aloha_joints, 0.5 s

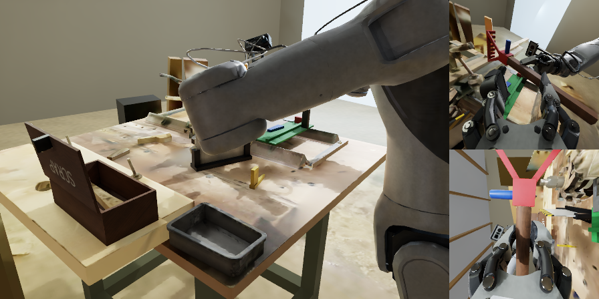R joints -142 24 116 -119 80 -37 0, 447 -134 237, 65 76 1, 2 0 -100, 26. L joints 25 -39 -11 -117 8 -3 9, 411 -43 278, 42 -91 5, -87 -38 32, 54. Camera -155 789 427, 64 -67 -37, -73 -69 0
[0.428, -0.688, -0.197, -2.038, 0.136, -0.058, 0.149, 0.45, -2.474, 0.412, 2.030, -2.078, 1.399, -0.644, -0.001, 0.21]

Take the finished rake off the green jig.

[0.538, -0.644, -0.217, -2.145, -0.138, -0.033, 0.181, 0.45, -2.543, 0.444, 2.091, -2.111, 1.358, -0.635, -0.242, 0.00]
